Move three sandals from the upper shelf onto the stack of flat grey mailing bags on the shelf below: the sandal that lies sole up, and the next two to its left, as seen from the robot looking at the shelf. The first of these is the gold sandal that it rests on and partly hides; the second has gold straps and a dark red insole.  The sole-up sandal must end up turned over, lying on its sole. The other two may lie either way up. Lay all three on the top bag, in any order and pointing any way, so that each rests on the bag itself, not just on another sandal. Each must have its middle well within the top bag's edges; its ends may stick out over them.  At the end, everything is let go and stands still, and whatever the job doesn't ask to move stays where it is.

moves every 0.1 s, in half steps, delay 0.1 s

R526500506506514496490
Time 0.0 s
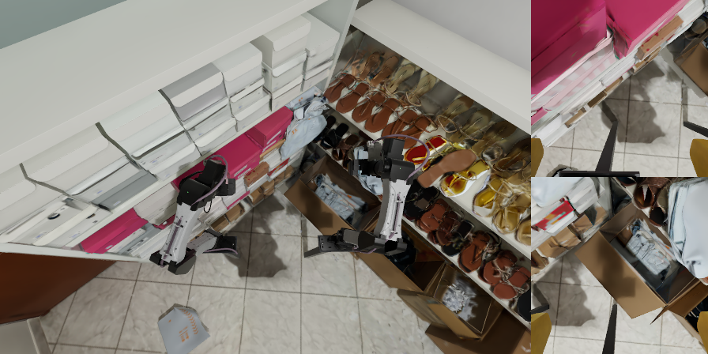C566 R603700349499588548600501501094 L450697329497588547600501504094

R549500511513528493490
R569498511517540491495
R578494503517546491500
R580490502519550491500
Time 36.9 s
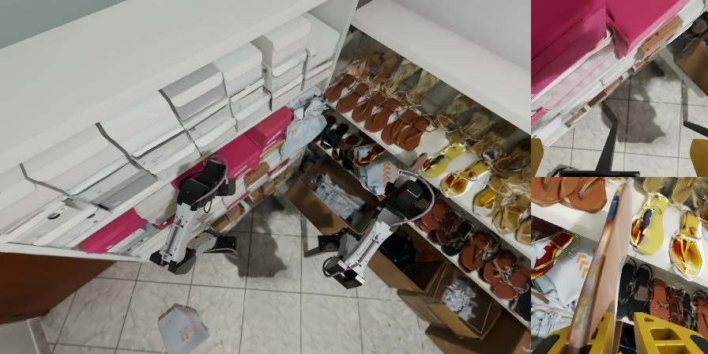C566 R641698329564544563577468444012 L450697329497588547600501504094

R419482506531488546490
R425502511527494550490
R439526518522504552490
R450540521520512554490
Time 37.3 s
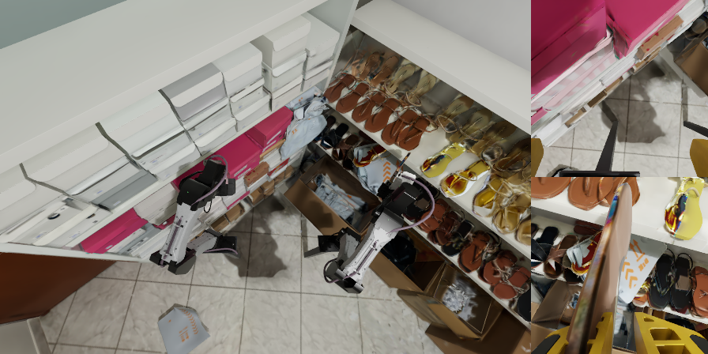C566 R629698329550550571584493446012 L450697329497588547600501504094

R468560524514520551490
R484586525506528551490
R495574518503524538490
R499574520501526538490
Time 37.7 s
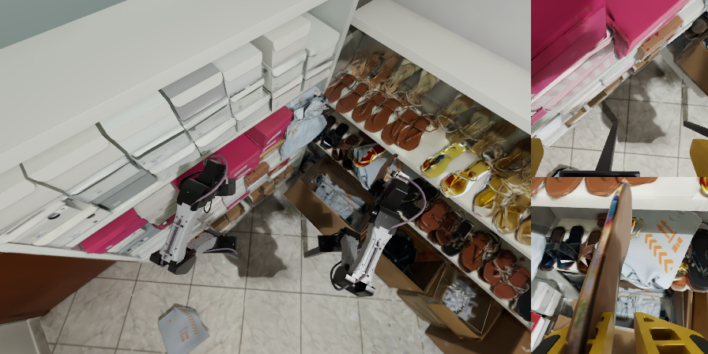C566 R623706334541556572579517442012 L450697329497588547600501504094

R498576522503528538490
R497568520504522532490
R498576522504524532490
R502578528510526533490
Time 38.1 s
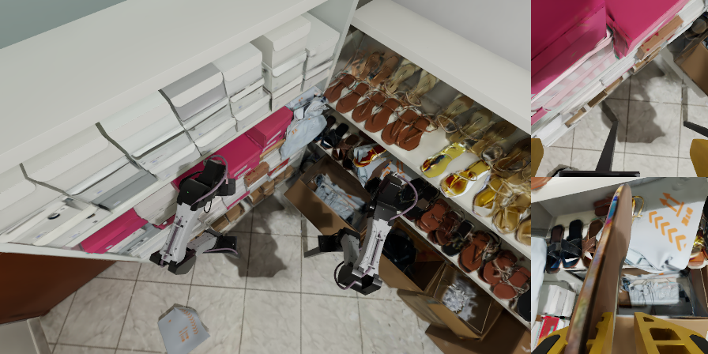C566 R623716339539561569568531434012 L450697329497588547600501504094

R500566522508522529490
R504572522510526531490
R508572531514528531490
R504562522510522525490
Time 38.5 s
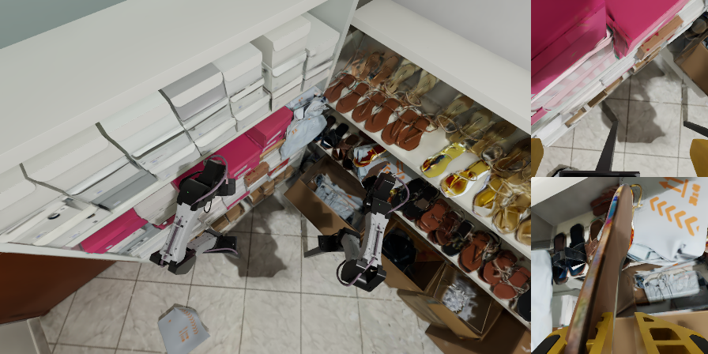C566 R624726346538561569555546430012 L450697329497588547600501504094

R509568521512524525490
R514566531518528523490
R521572538524534526490
R524582534522536528490
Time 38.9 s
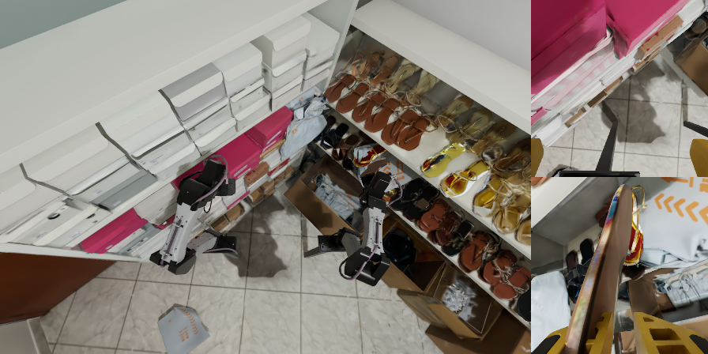C566 R626733354541556572540560431012 L450697329497588547600501504094

R526578532524536526490
R528572532526538524490
R530572532527538522490
R534574532527538522490
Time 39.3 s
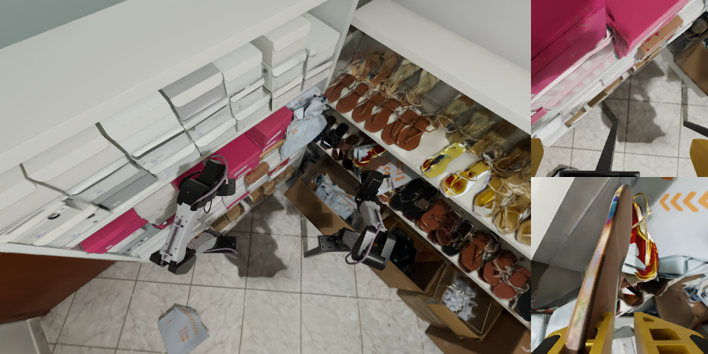C566 R631742364548546575522577439012 L450697329497588547600501504094

R538578531527536520490
R540580529525534520490
R527566512515526517490
R529562514515522515490
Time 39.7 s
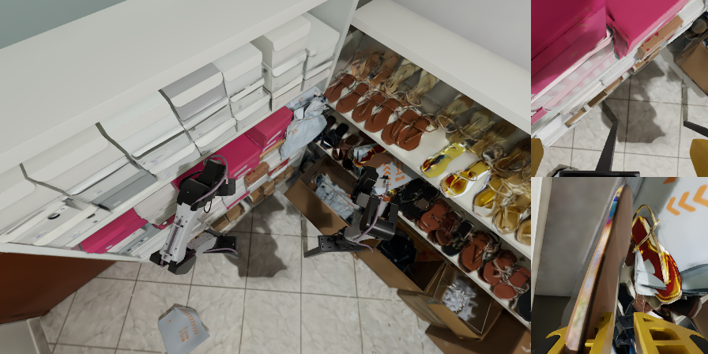C566 R638751373557536574505588453012 L450697329497588547600501504094

R538548527523522510490
R538550529522520508490
R542554531520520507490
R553542538526520506490
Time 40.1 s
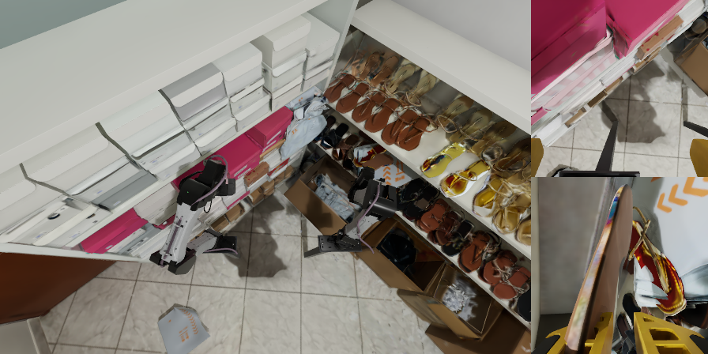C566 R642761378562530573497593464012 L450697329497588547600501504094

R561542542528520504490
R563550541526520504490
R559552538526518504490
R556548536524516504490
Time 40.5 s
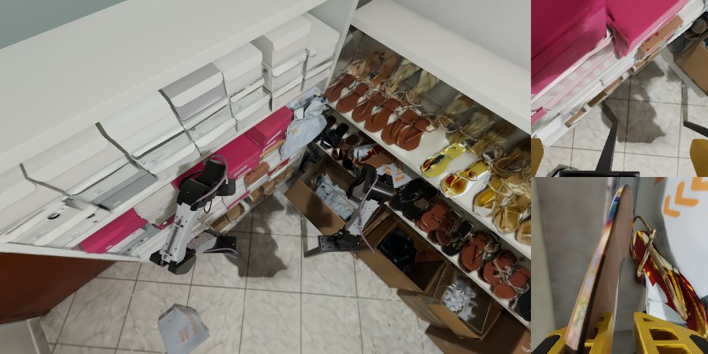C566 R650768386568519571493598480012 L450697329497588547600501504094

R542534523518514503490
R535530516512510503490
R531526512510508501490
R529526512508508501490
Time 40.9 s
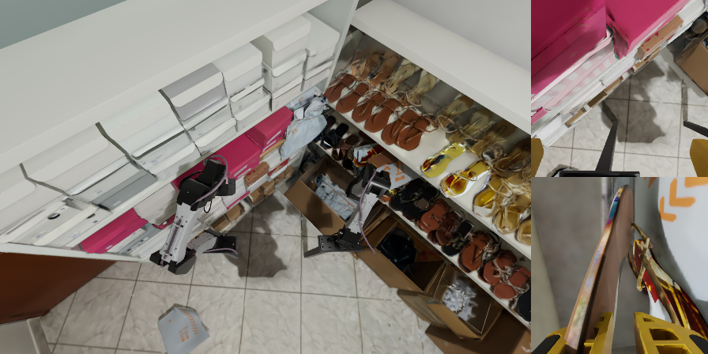C566 R656774391571513569490599491012 L450697329497588547600501504094

R524526508504506500490
R520520505
R518516503
R518516503
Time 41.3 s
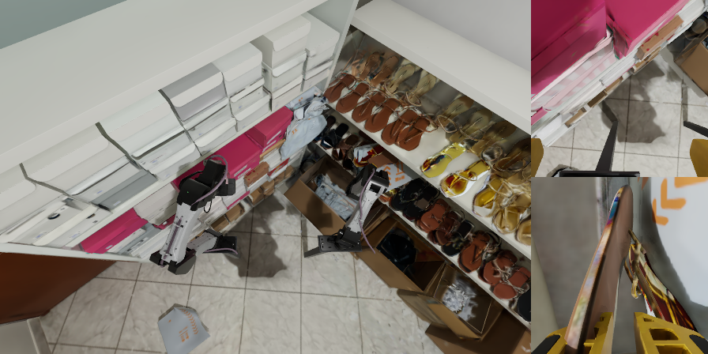C566 R659778393572511568490599494012 L450697329497588547600501504094

R516518503500502498490
R514518503
R512516503
R512510501
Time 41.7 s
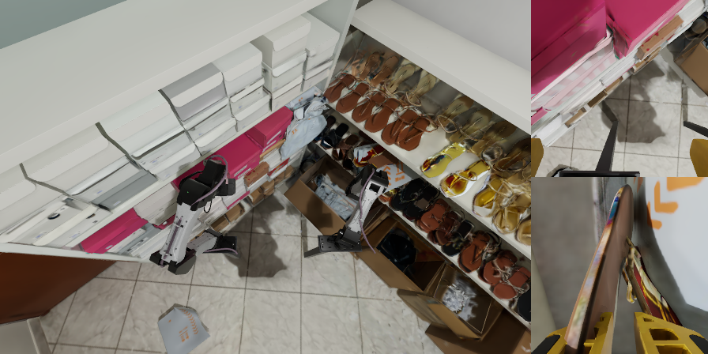C566 R660781394573511568490599495012 L450697329497588547600501504094

R510504501
R508502501
R506502500
R506502500
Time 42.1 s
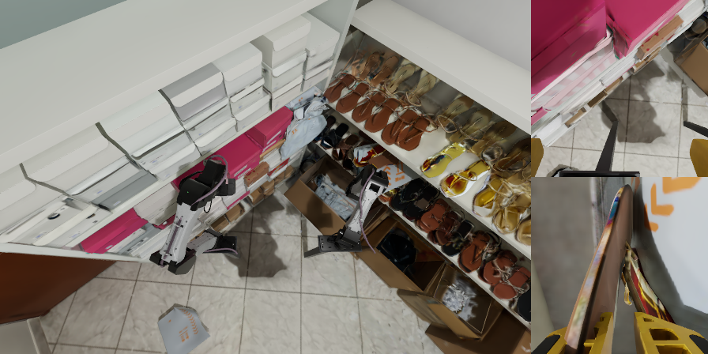C566 R661781394573511567490599495012 L450697329497588547600501504094

R506502500
R502502502
hold
hold
